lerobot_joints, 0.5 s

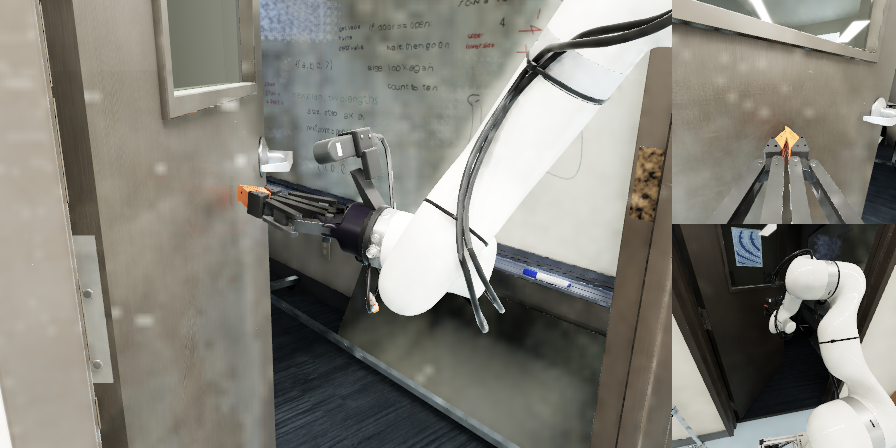R joints 10 -36 -69 -17 66 10, 858 236 446, 89 43 13, 44 -90 0, 5. Camera 105 586 634, 79 -55 -27, -57 -82 0
{"j1.pos": 9.7, "j2.pos": -36.1, "j3.pos": -69.2, "j4.pos": -17.4, "j5.pos": 65.6, "j6.pos": 9.7, "grip.pos": 3}

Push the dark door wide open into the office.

{"j1.pos": 10.2, "j2.pos": -37.3, "j3.pos": -71.2, "j4.pos": -17.5, "j5.pos": 64.8, "j6.pos": 10.2, "grip.pos": 4}
